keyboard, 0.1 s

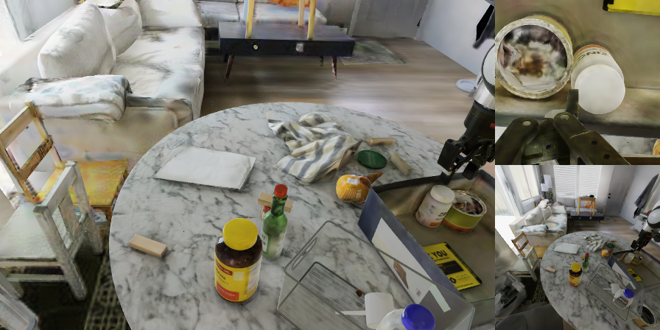R 465 418 518, -1 100 -3, -94 -2 -33, 64. Camera 569, 4 62 78, 100 -6 0

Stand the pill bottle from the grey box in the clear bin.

> d1 f2 w1 e1 x1
